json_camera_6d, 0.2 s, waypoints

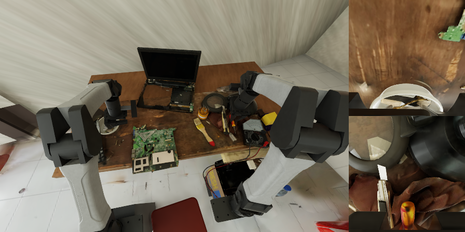R 304 25 634, 1 45 89, 100 8 -5, 16. L -343 39 650, -19 60 78, 25 80 -55, 49. Camera 587, -1 -57 -82
{"right": {"position": [0.304, 0.025, 0.634], "rotation": [0.096, -0.891, 0.443, 0.995, 0.081, -0.053], "gripper": 0.016}, "left": {"position": [-0.343, 0.039, 0.650], "rotation": [0.949, -0.087, 0.303, 0.249, 0.795, -0.553], "gripper": 0.049}}

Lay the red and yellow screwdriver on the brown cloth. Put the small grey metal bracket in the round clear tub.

{"right": {"position": [0.304, 0.025, 0.634], "rotation": [0.096, -0.891, 0.443, 0.995, 0.081, -0.053], "gripper": 0.000}, "left": {"position": [-0.342, 0.038, 0.649], "rotation": [0.948, -0.090, 0.304, 0.251, 0.799, -0.546], "gripper": 0.005}}
